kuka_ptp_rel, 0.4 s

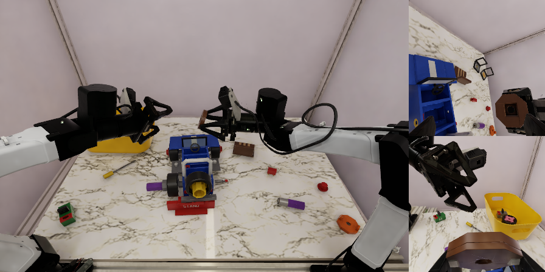R joints 37 100 70 26 -46 -5, 328 -8 290, 13 99 -4, 99 -13 6, 58. L joints -38 74 61 -7 7 -62, 327 126 295, 68 -65 -32, -10 -53 84, 90. Camera -161 -1 647, 76 0 -65, 0 -100 1

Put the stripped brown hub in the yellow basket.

R: PTP_REL {A1 -0.04, A2 0.02, A3 0.03, A4 -0.06, A5 0.05, A6 -0.04}
R: GRIP(16.8)
L: PTP_REL {A1 -3.78, A2 1.04, A3 -0.56, A4 5.38, A5 0.68, A6 -5.60}
L: GRIP(90.1)
